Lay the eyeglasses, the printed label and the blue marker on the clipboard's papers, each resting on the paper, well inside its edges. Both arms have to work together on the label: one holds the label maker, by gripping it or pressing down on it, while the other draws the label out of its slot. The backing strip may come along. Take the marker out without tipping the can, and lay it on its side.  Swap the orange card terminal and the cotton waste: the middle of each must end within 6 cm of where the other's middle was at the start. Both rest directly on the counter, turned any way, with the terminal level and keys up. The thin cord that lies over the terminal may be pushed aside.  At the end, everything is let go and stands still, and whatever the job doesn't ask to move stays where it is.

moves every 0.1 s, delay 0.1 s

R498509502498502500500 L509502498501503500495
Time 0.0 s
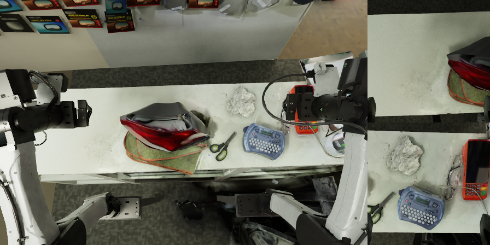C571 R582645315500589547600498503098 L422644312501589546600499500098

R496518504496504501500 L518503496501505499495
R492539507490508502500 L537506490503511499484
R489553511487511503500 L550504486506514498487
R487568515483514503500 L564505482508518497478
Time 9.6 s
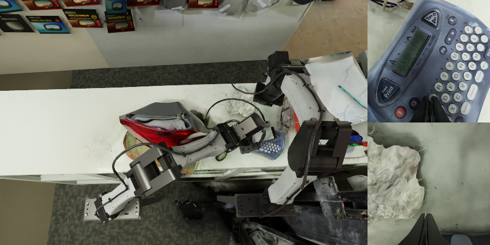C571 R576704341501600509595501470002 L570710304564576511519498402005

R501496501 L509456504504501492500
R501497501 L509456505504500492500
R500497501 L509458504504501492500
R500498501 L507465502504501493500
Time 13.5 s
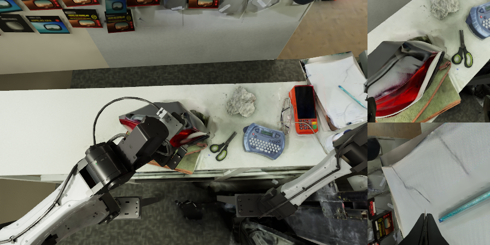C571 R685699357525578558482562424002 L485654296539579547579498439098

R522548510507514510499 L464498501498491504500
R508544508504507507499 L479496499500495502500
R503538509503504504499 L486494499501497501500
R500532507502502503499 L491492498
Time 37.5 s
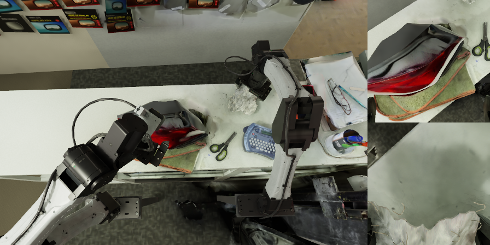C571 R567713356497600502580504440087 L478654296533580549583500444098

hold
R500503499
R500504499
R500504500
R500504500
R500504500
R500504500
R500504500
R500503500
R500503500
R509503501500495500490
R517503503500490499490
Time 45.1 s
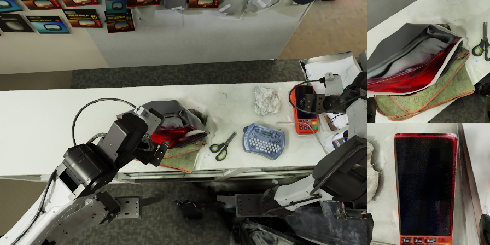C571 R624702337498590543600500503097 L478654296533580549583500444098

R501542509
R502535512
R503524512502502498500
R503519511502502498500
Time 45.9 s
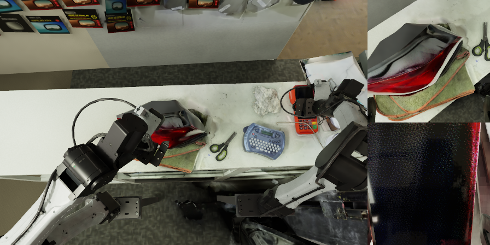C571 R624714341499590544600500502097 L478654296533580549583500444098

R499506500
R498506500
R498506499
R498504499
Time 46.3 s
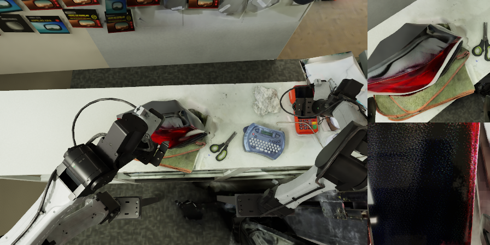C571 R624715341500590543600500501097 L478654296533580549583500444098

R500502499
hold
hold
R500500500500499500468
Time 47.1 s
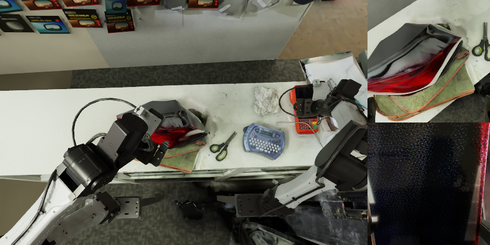C571 R624715341500590543600500500080 L478654296533580549583500444098

R500500500500500500487
R500495504
R500489508
R500485519
R500483527
R500482529
R500473529503500499490
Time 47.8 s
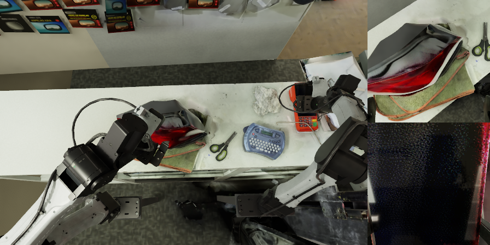C571 R623715345499592540600501501080 L478654296533580549583500444098

R501464528504501499490
R503461526505501499490
R503460523506501498490
R503467517506501498490
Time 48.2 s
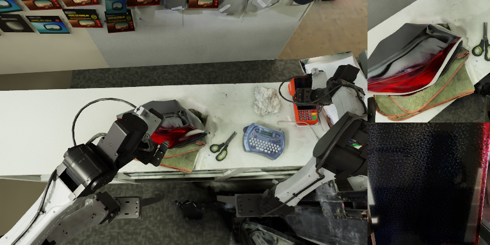C571 R623710350498592538600501501080 L478654296533580549583500444098

R502474512505501499490
R502478511505500499490
R503478512506500498490
R504476515508500498490
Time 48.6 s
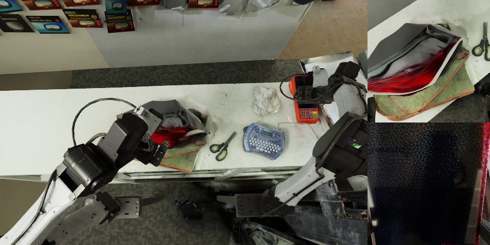C571 R622710349497593536600503501080 L478654296533580549583500444098

R505475516508500497490
R504476515508500497490
R503480511507500498490
R501486507505500499490
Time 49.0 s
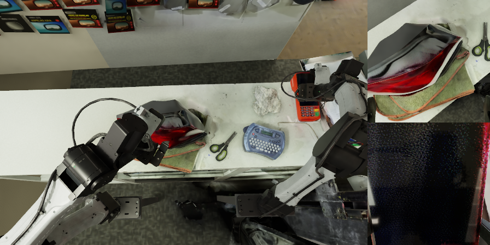C571 R624707352499592539600501501080 L478654296533580549583500444098

R500488504504500499490
R500489504504500499490
R500489503504500499490
R500491503503499499490
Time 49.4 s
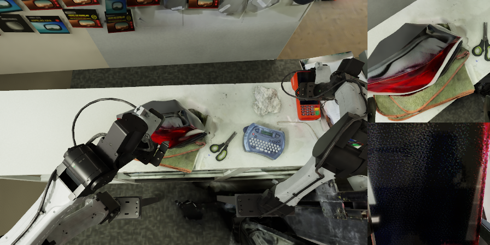C571 R624706353500591541600500500080 L478654296533580549583500444098

R500496501
hold
R499504499
R499504498
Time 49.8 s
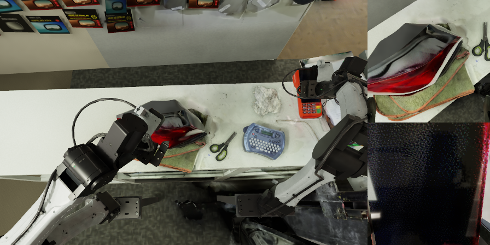C571 R624703354500590543600500501080 L478654296533580549583500444098

R499504499
R500504499
R500504499
R499504499
R499504499
R500504499
R490500499
R480497499
R459491498
R443484497499500500490
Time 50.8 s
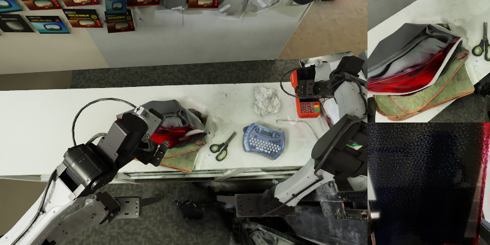C571 R618704354498591542600501503080 L478654296533580549583500444098

R430475497
R426470499502502499490
R425474497501504500490
R427480495499506500490
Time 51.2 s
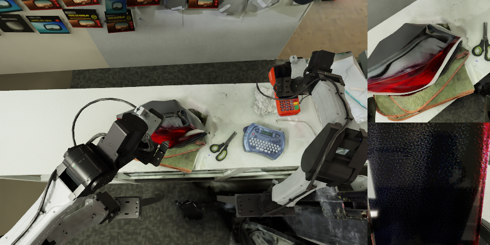C571 R588695356494590544599501511080 L478654296533580549583500444098

R431486493497507500490
R435489492497508499490
R447491493498508499490
R457490496499509498490
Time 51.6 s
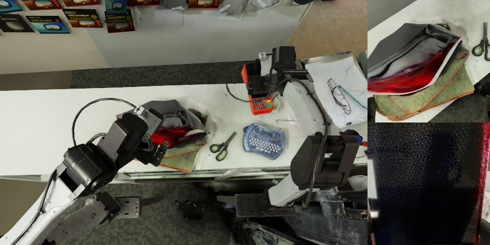C571 R561694353491591540599503514080 L478654296533580549583500444098

R474502500501509498490
R484515504502509497490
R497535506503509497490
R505555506502508496490
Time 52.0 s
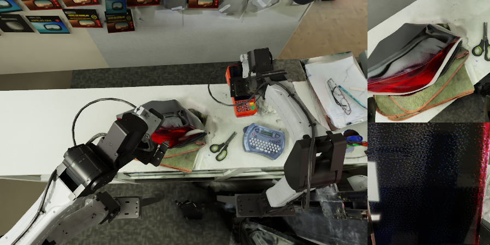C571 R553697353491591541599504512080 L478654296533580549583500444098

R509558505501507496490
R509553507501506496490
R508536510503505497490
R507523512505505497490
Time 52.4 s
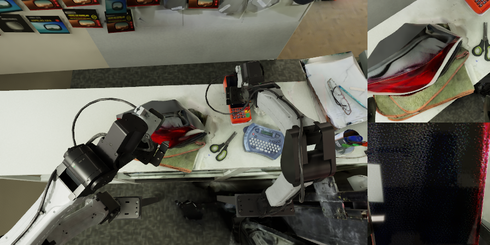C571 R554711351493592538599503510080 L478654296533580549583500444098

R507514511504504497490
R507511507503504497490
R508511503501504497490
R508512501500504497490
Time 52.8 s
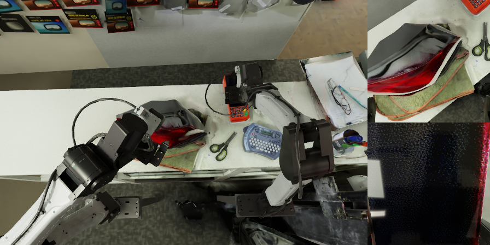C571 R553712354493590543599503510080 L478654296533580549583500444098

R508512500499504497490
R508512500499504497490
R508511500499504497490
R506508499499503497490
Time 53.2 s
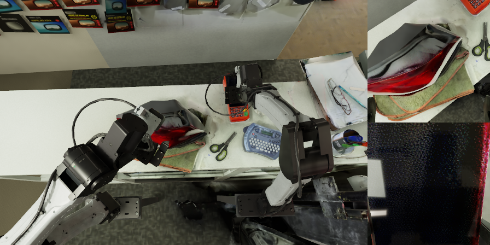C571 R554714354495591542600502508080 L478654296533580549583500444098

R505504500
R503500501
hold
hold
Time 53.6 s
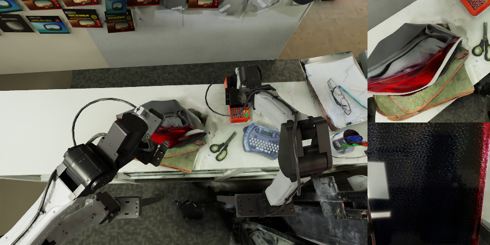C571 R555715354497591542600501506080 L478654296533580549583500444098

hold
R500499501500500500519
R500499501500500500519
R500500500500500500515
R500502495
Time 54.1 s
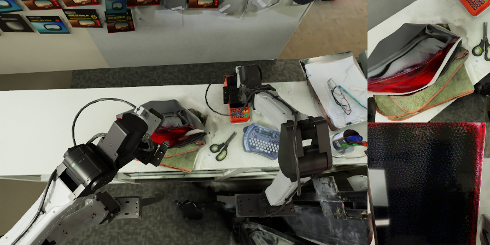C571 R555714356497589545600500506097 L478654296533580549583500444098

R500503493496499500500
R500503493496499500500
R500495492497499500500
R500486491
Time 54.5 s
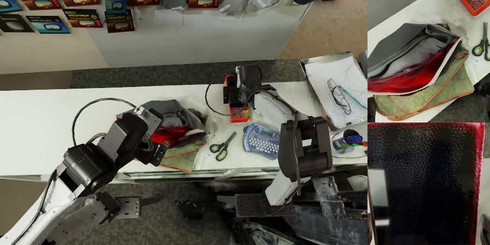C571 R555714355497590544600500506097 L478654296533580549583500444098

R501473493498500501500
R503460495
R514453500496502502500
R526456500492505502500
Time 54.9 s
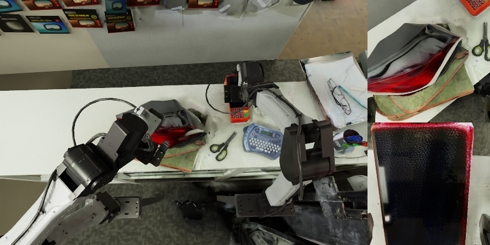C571 R556705355498590543600500505097 L478654296533580549583500444098

R548471501483509503500
R562488498476511503500
R564511494470511504500
R559527487466510505500
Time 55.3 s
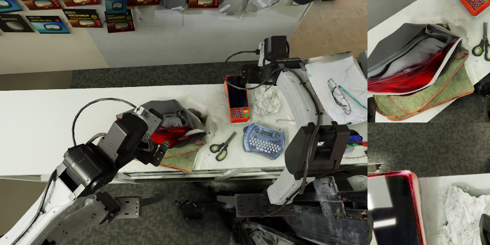C571 R576691364502593537599502490097 L478654296533580549583500444098

R542534481467506506500
R529533480470504507500
R513529479475501506500
R501526479480499506500
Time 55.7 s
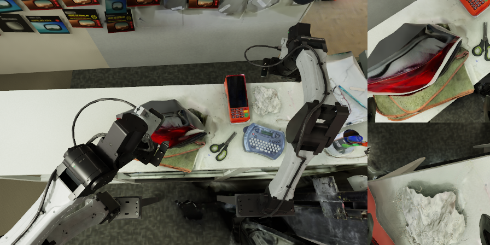C571 R591699365501599515598502479097 L478654296533580549583500444098

R495519480485498505500
R494513482489498504500
R495510487492498503500
R495510490494498503500
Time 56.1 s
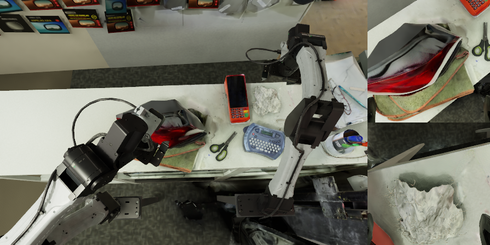C571 R591701362499600506598502479097 L478654296533580549583500444098

R495510492495498503500
R496510492495498503500
R496509493495499502500
R497509494496499502500
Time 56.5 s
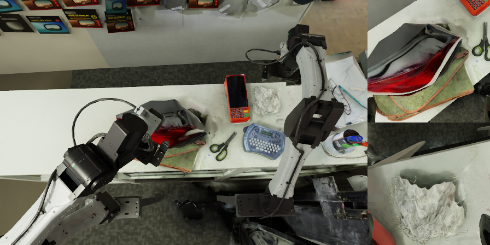C571 R590702361498600504598503480097 L478654296533580549583500444098

R498506496497500501500
R499502498
hold
hold
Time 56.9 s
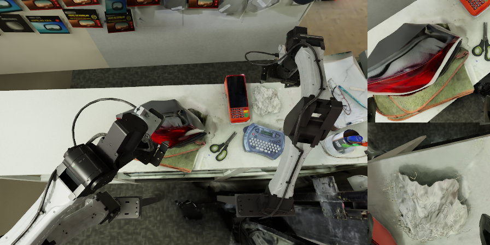C571 R590703360497600502598504480097 L478654296533580549583500444098

hold
R500510499
R499520498
R499531499
R499534503503501499500
